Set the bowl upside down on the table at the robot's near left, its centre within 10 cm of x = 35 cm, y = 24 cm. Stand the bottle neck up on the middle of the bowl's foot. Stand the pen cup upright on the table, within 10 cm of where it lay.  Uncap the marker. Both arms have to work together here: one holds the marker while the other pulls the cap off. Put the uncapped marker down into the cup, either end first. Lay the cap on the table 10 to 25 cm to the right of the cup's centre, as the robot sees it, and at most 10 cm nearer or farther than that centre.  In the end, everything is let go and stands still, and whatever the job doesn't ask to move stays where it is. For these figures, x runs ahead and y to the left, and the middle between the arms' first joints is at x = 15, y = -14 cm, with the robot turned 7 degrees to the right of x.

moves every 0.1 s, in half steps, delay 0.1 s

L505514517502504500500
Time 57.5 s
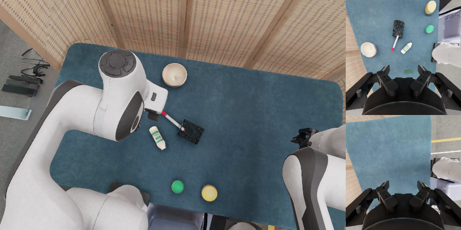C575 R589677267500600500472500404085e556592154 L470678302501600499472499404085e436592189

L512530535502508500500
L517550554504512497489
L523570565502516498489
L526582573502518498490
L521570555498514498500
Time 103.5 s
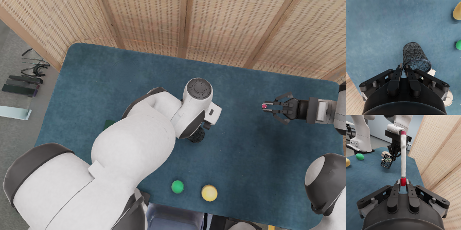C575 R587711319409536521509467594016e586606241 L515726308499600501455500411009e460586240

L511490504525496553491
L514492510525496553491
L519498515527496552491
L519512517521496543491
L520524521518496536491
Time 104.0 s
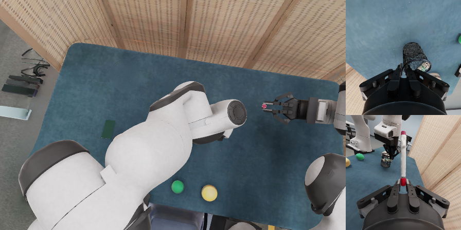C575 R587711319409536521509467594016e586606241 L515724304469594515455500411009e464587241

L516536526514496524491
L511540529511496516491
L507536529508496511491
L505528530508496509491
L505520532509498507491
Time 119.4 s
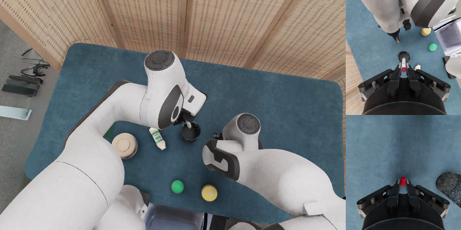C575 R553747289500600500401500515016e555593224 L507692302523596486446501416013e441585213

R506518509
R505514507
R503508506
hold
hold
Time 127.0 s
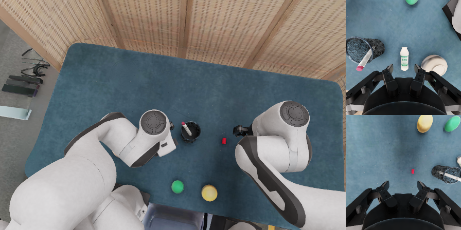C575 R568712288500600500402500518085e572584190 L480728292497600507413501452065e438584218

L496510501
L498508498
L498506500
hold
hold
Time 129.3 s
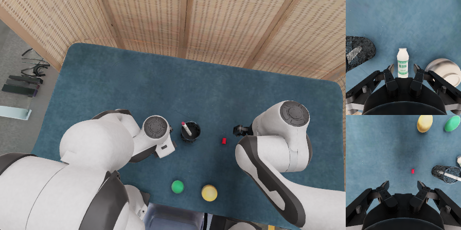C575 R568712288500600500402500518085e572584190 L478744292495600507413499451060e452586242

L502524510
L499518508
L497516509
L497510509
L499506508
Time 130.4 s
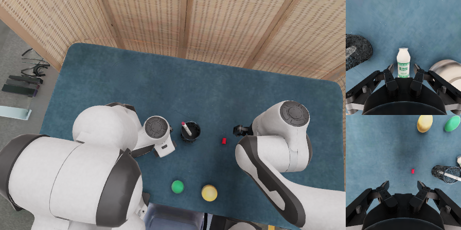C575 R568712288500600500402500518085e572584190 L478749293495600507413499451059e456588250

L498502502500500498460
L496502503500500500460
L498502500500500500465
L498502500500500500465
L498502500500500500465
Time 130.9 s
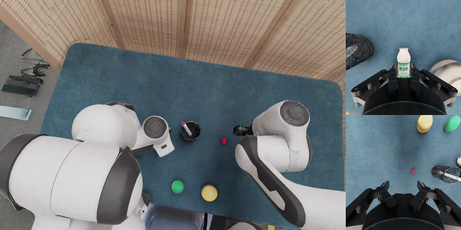C575 R568712288500600500402500518085e572584190 L478749293496600508413500451035e456589250

hold
hold
hold
hold
L498478500
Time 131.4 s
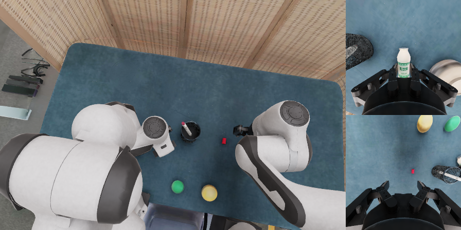C575 R568712288500600500402500518085e572584190 L478749293496600508413501451035e456588250

L498454500
L491412495489502498490
L481370485483506495490
L475350470469508485490e345470286
L480340455459510474490
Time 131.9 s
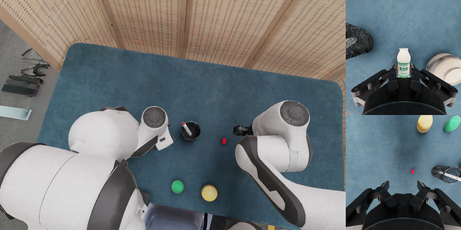C575 R568712288500600500402500518085e572584190 L476746297493600504414496450035e455587246

L488362449456510465490
L494390448451510461490
L496426452449510462490
L499452456447510464490
L502470461446512466490
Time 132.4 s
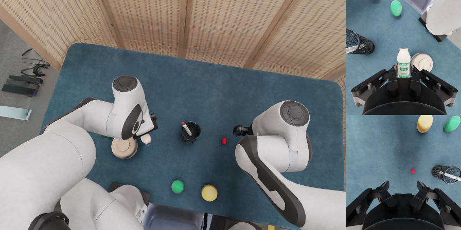C575 R568712288500600500402500518085e572584190 L464724293505596474412492454035e435585225

L502482465446512466490
L501490469444512469490
L498492476444512469490
L498492478442514469490
L501492482444512467490
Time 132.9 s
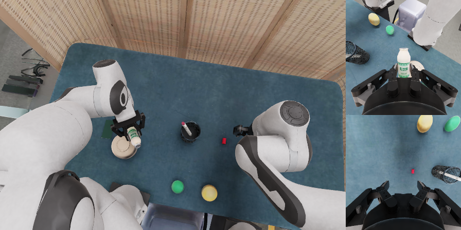C575 R568712288500600500402500518085e572584190 L456721288516582445409491459035e441586238

L503490483444512467490
L504490485444510465490
L504488487445508462490
L503488491445504460490
L505486493446502458490
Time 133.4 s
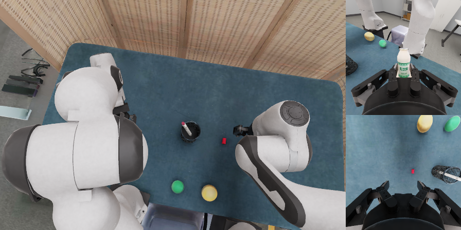C575 R568712288500600500402500518085e572584190 L447721284518557420406487470035e458594261

L513486496449500460490
L526488500462498464490
L533486503468496465490
L537482504474496466490
L537476504476494465490
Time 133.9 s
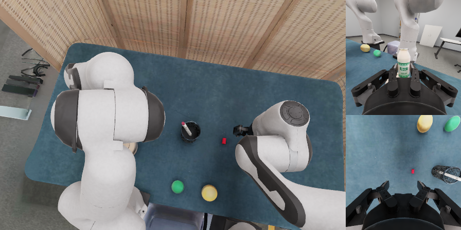C575 R568712288500600500402500518085e572584190 L439722282519530407404487476035e464609281

L535474504478494467490e477528532
L531474505479494469490e472526529
L525472504477496469490
L523470504481498471490
L525470506488498474490
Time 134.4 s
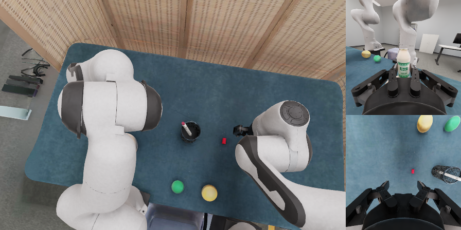C575 R568712288500600500402500518085e572584190 L439722282522516404403490476035e462617288

L532470507494498477490e486496500
L535468506496498478490e489486492
L537466506498498478490
L537464506499498480490
L533470505501498484490
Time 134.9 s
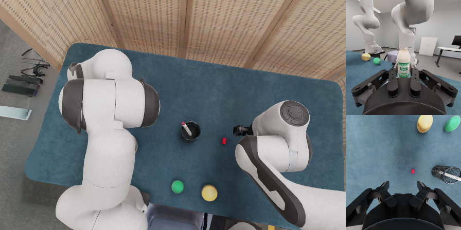C575 R568712288500600500402500518085e572584190 L438722282522509403403493477035e461620290

L525476504502496488490
L518484501505496493490
L512490498503494495490
L508496497504494497490
L507500493
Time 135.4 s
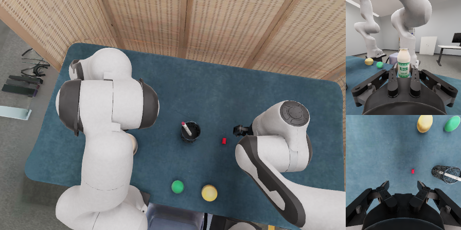C575 R568712288500600500402500518085e572584190 L441718283523508403403500477035e460618289

L507504491
L507508493
L506508497
L504508499
L500508502
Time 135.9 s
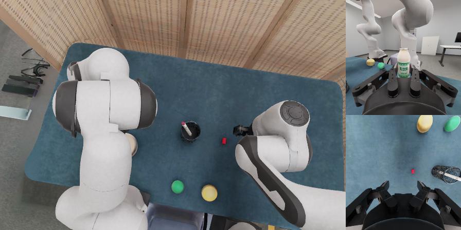C575 R568712288500600500402500518085e572584190 L442718282525508404403501475035e459617289

L498506502
L498504502
hold
hold
hold
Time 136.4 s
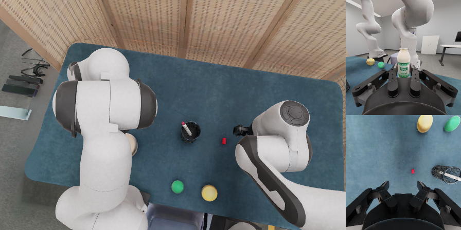C575 R568712288500600500402500518085e572584190 L442719282525509404403501475035e459617289

L500512502
L499524504
L499534504
L498540502
L498540500e485530523
L498538500e482530523
L496532503
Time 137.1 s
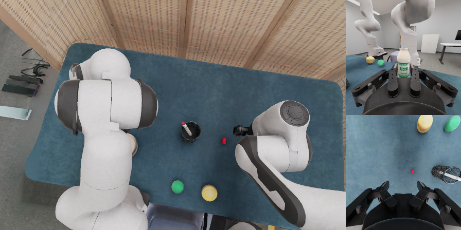C575 R568712288500600500402500518085e572584190 L442723282524511404403501476035e459618290

L493526505
L489518508
L489514508
L491512510
L491512510
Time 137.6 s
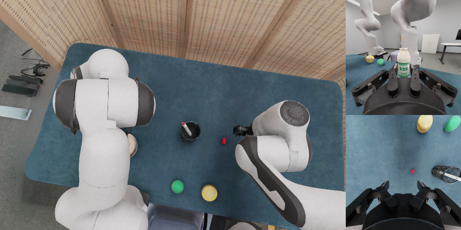C575 R568712288500600500402500518085e572584190 L443725282525510404403502475035e458620291

L491512510
L491512510
L491510508494502503530
L493508505496502503530
L493506505496502503530
L494504503498502500522
L496498501498502500510
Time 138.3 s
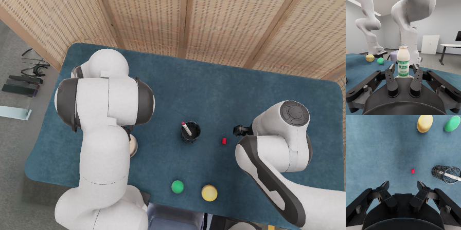C575 R568712288500600500402500518085e572584190 L442727283525509404403500475060e457622292

L498494498
L500490498
L500490498
L500492498
L497494496
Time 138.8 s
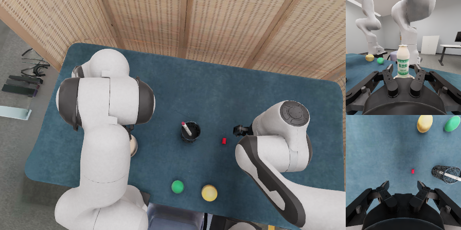C575 R568712288500600500402500518085e572584190 L442727283525508403403500475065e457623293

L497494496
L498494498
L493492517
L490492536
L484486561e471514511
L479484581e462522518
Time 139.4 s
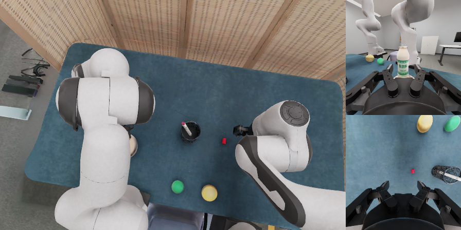C575 R568712288500600500402500518085e572584190 L441726285524508403403500476065e457623293

L476462585500498500513
L474444585500498500513
L479440568498498500519
L484442553498500500508
L493464532500502502507
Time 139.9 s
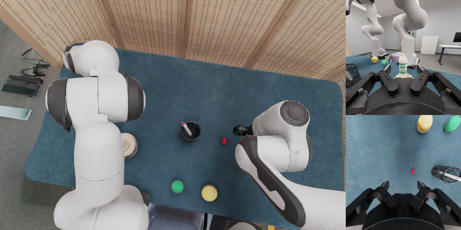C575 R568712288500600500402500518085e572584190 L437716299525509404403500475081e451623294

L498484514
L501496504
hold
hold
hold
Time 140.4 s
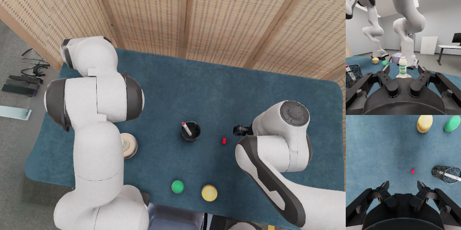C575 R568712288500600500402500518085e572584190 L436712302524509403403500476085e451623294

hold
hold
hold
hold
hold
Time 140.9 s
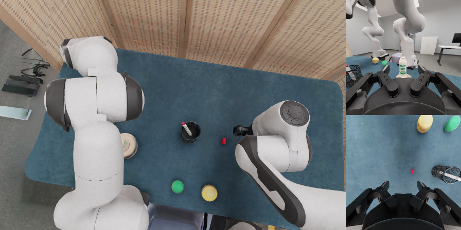C575 R568712288500600500402500518085e572584190 L436712302524509403403500476085e451623294

hold
hold
hold
hold
hold
